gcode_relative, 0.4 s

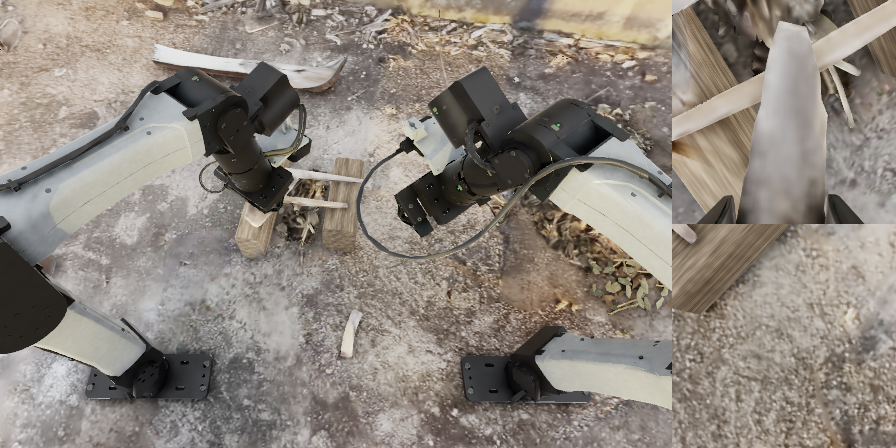R 231 -138 199, 32 24 -92, 60 -80 0, 97. L 256 111 157, 13 -10 -99, -59 -81 0, 34. Camera -80 -6 711, 46 1 -89, 1 -100 -1

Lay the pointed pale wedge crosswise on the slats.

T1 G91 G1 X0.0 Y0.0 Z0.0 A0.0 B0.0 C0.0 S98.1
T2 G91 G1 X30.8 Y-14.6 Z-11.3 A-1.7 B-1.5 C14.4 S28.6
